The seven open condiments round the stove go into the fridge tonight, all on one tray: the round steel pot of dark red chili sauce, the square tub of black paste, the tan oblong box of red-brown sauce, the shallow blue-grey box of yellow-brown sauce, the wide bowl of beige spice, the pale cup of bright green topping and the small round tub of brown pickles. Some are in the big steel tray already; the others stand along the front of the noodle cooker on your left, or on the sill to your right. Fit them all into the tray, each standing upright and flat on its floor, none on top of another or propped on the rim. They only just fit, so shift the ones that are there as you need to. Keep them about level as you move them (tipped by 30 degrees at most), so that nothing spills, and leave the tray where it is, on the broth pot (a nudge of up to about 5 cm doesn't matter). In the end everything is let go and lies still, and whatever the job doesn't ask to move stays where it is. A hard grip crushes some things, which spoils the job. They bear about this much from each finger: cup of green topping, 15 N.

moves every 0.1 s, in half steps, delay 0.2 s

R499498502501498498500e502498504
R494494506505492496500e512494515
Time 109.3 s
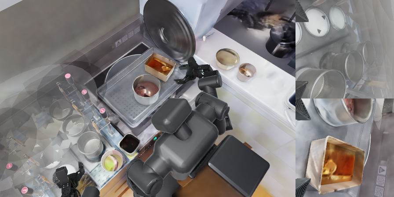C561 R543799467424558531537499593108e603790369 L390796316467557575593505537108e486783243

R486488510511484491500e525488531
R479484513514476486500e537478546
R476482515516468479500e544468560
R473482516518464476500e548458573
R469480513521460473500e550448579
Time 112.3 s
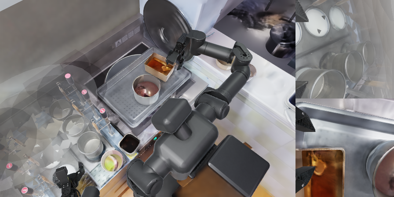C561 R539791476489599503416489553062e619719425 L390796316467557575593505537108e486783243

R500520500501500498476
R500520500500500500489
R500524500
R502526501
R503526499
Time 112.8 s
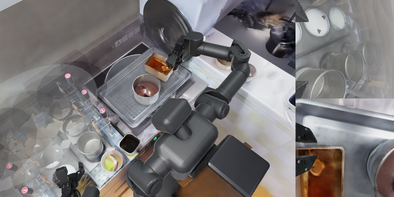C561 R538795477488599503416488553027e618716426 L390796316467557575593505537108e486783243

R503520499
R503518499
R501518498
R501520498
R503518499
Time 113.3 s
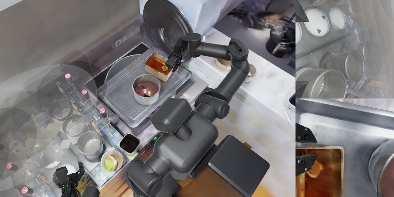C561 R538800477489599503416489553026e616714427 L390796316467557575593505537108e486783243

R503516499
R503510499
R503510499
R502512501
R501512498
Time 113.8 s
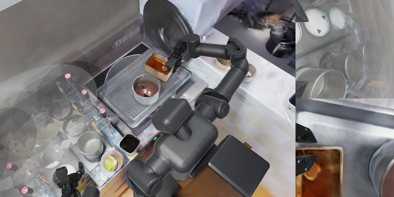C561 R538803477489599503416489553026e614712428 L390796316467557575593505537108e486783243

R501510498
R500510500498500499474
R502508501498500499474
R502504501501500498483
hold
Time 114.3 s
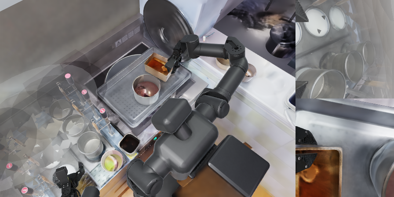C561 R538805477489599502416490553004e613711428 L390796316467557575593505537108e486783243

hold
hold
R500490500
R500480500
R499482502
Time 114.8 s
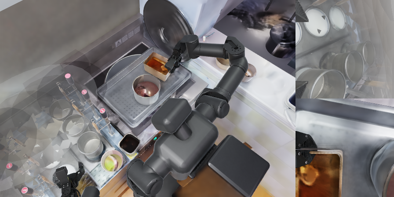C561 R538805477490599503416490553004e613711428 L390796316467557575593505537108e486783243

R495488504
R495492504
R495494504
R495494504
R495494504
R495494504
R496494502
R498496503
hold
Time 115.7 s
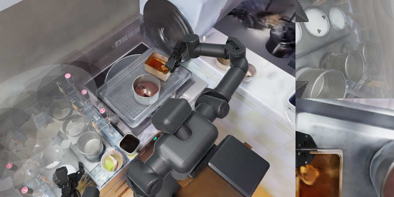C561 R538803477490599503416490553004e613711428 L390796316467557575593505537108e486783243

hold
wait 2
R494502508500506500497
R489504519500510500497
R494504520500508500497
R494506520499510497497
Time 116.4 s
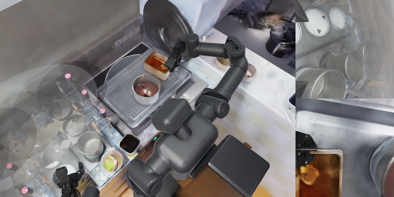C561 R536803479489599503418489556004e611710429 L390796316467557575593505537108e486783243

R490506522499512497497
R487504527501514498497
R494504520500510500497
R495506518501510498497
R490506522500512500497
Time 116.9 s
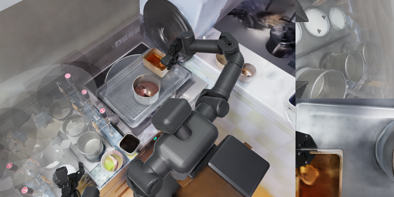C561 R534804484490599504424490564004e604705432 L390796316467557575593505537108e486783243

R491504518500508500497
R497508515
R498510513499504497497
R499504509501504498516
R503500502501502498516
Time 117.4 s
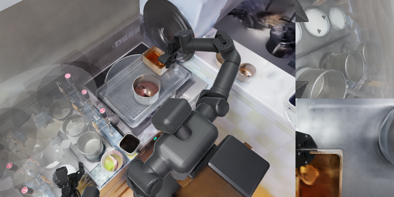C561 R531805488490599505428489569004e600704433 L390796316467557575593505537108e486783243

R506488499498500499513
R508480496498500499505
R508474498
R508484496
R509486497499502497508
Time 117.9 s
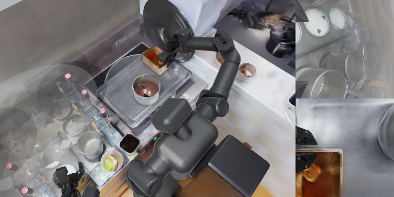C561 R531800489489599505428489569018e600703433 L390796316467557575593505537108e486783243

R511484495499502497508
R509478497498500499506
R509476497
R509478497
R509478497
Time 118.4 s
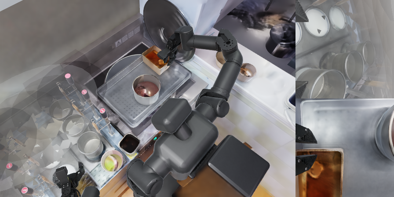C561 R531794488489599505429489569025e602702432 L390796316467557575593505537108e486783243

R509480497
R508478498
R509478497
R508480496
R508480496
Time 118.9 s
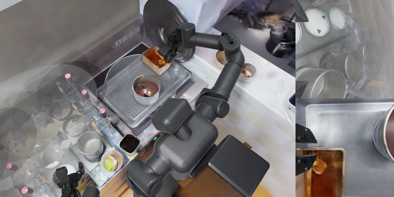C561 R531786488489599505429489569025e604701431 L390796316467557575593505537108e486783243

R509478497
R508476498
R507478497
R507480497
R507490497
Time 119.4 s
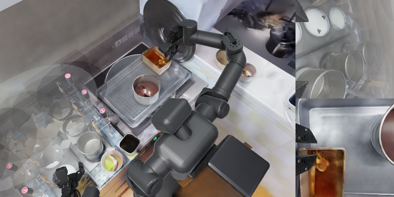C561 R532779488490599505429489569025e606700430 L390796316467557575593505537108e486783243

R507500497
R507506497
R507508497
R507508497
R507508497
R507506497
R506506499
R503504499
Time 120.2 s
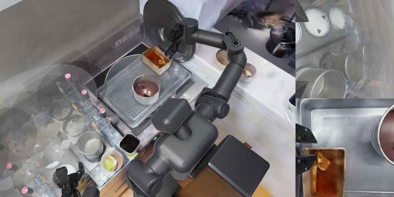C561 R532778488490599505429489569025e606700429 L390796316467557575593505537108e486783243

hold
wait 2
R485504476498490499500e499504502
R451512415495464497500e497512505
R421514344491432496500e496522507
R422512304492412494500e496528509
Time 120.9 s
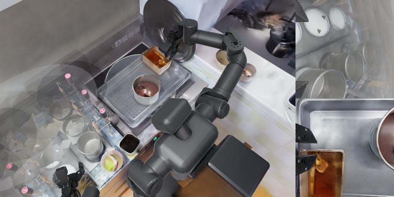C561 R529779481491600502422492561025e606701430 L390796316467557575593505537108e486783243

R447504306498412496500e500530507
R473498338502424497500e502526504
R490496400504452498500e501518503
R496498459500480500500e499508502
R498498492
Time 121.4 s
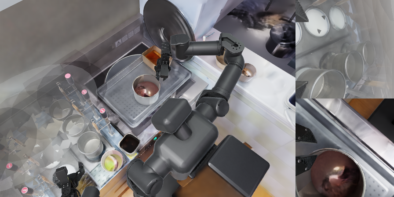C561 R518780440497600497400497499025e606706431 L390796316467557575593505537108e486783243

R498498499
hold
hold
R498510499
R498522499
R501530498
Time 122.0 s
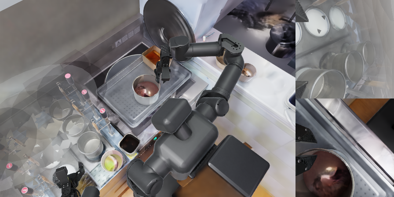C561 R517781438496600496400496497025e606707431 L390796316467557575593505537108e486783243

R501532498
R501522498
R501522498
R500526500
R501530498
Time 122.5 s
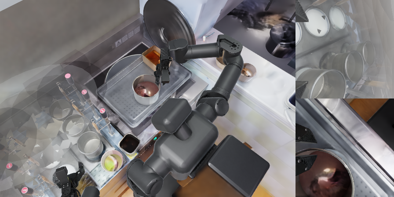C561 R517787438496600496400496498025e605708432 L390796316467557575593505537108e486783243

R501524498
R500520500
R500520500
R500520500
R500518500
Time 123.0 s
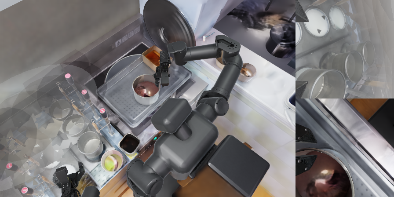C561 R517793438496600496400496497025e605709432 L390796316467557575593505537108e486783243

R502516501
R502514501
R502510501
R499510502
R499510502
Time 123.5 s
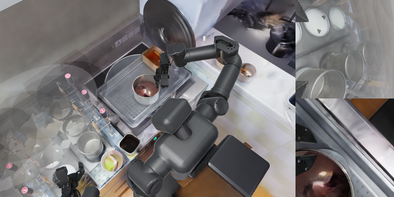C561 R517796438497600496400496497025e604710433 L390796316467557575593505537108e486783243

R501512503
R501510503
R500510500501500498475
R500508500501500498475
R500506500500500500484
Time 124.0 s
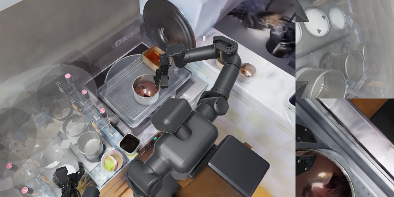C561 R517798438497600496400497498018e603710433 L390796316467557575593505537108e486783243

R500504500500500500495
hold
hold
R502492501
R502480501
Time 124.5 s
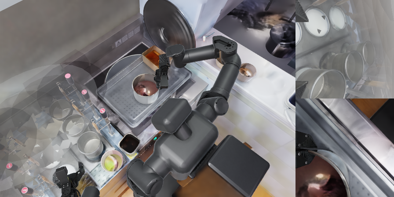C561 R517799438497600496400497497005e603710433 L390796316467557575593505537108e486783243

R500482500
R494486501
R492488502
R492488502
R492488502
R492488502
R491490503
R493492503
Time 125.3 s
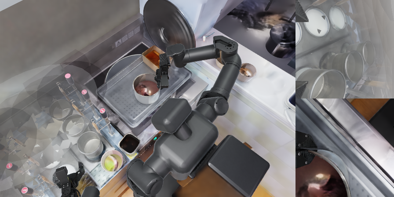C561 R518798438498600496400498498005e603709433 L390796316467557575593505537108e486783243

R494494501
R496498502
hold
hold
hold
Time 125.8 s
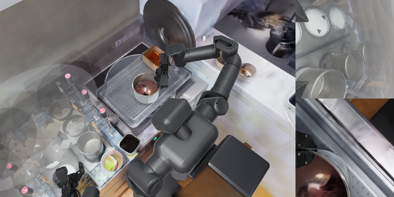C561 R517797438497600496400497498005e603709433 L390796316467557575593505537108e486783243

hold
R495502511
R493502522500502500496
R492504526
R493504524
R492504523500502500496
R491504528
R491504528500504500496
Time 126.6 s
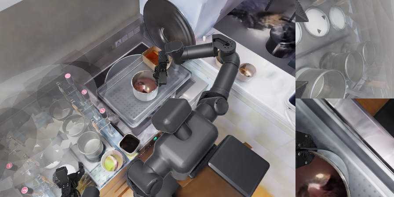C561 R515797444497600496400497499005e600708434 L390796316467557575593505537108e486783243

R495504518
R493502517
R491504521
R491504528500502500496
R493504529500504500496
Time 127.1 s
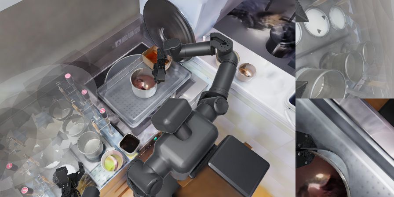C561 R513797450497600497400497500005e596707435 L390796316467557575593505537108e486783243

R494502520
R492502519500502500496
R491504521498502499496
R491504528498504499496
R490504529
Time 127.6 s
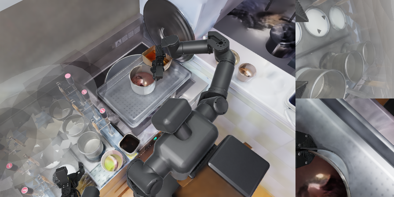C561 R511798456497600496400497502005e592707436 L390796316467557575593505537108e486783243

R493502522
R492502519500502500496
R493502522500504500496
R489500527
R489500527
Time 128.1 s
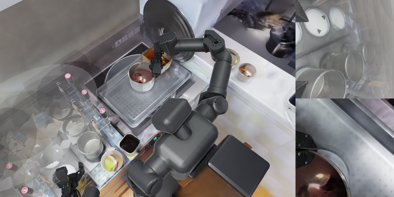C561 R509798462497600497400497505005e588706437 L390796316467557575593505537108e486783243

R492502519
R494502520500504500496
R492502523
R492500523
R492504519
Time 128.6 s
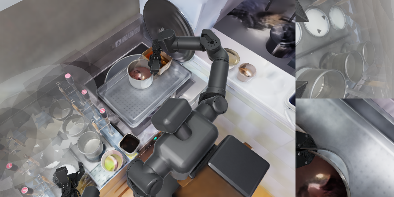C561 R507798468497600497400497506005e583707437 L390796316467557575593505537108e486783243

R494510516
R496506509500502500516
R501500503500502500516
R506490499499502497513
R513484499499502494506
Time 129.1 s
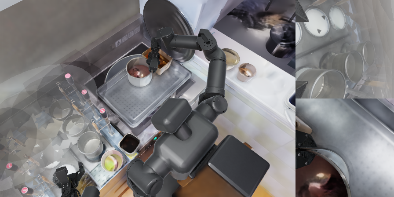C561 R504797472495600497400495507015e580707438 L390796316467557575593505537108e486783243

R513482499
R513490499
R514490497499500497507
R514486497498500496507
R513482499498500496506
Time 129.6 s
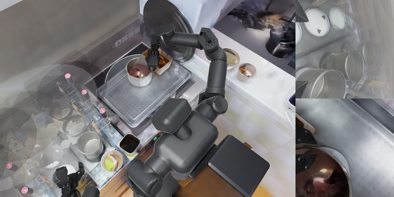C561 R504792472495600498400495507022e581705437 L390796316467557575593505537108e486783243

R512482501
R513482499
R513490499
R513490499
R514486497
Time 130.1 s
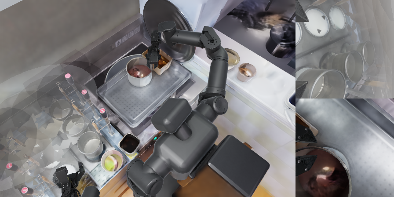C561 R504785472495600497400495507027e582703437 L390796316467557575593505537108e486783243

R513482499
R513482499
R513482499
R512490501
R512490501
